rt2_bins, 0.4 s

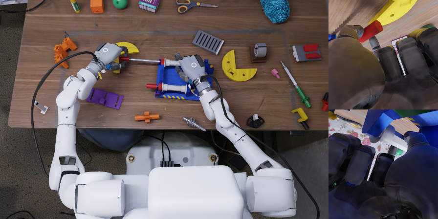R 566 -16 67, 52 28 -80, -84 4 -54, 19, tips -55 -154 228, -54 -180 228, -25 -142 130, -7 -150 124, 12 -154 121. L 589 207 73, 25 -29 -92, 95 -11 29, 15, tips -50 153 224, -52 177 225, -20 146 129, -1 148 123, 18 153 118. Camera -14 54 1279, 29 -1 -96, -2 -100 0

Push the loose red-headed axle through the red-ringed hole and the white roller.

0 128 127 126 127 129 128 255 128 128 128 128 128 128 128 128 128 128 128 128 128 128 128 128 122 127 128 128 129 255 128 128 128 128 128 128 128 128 128 128 128 128 128 128 128
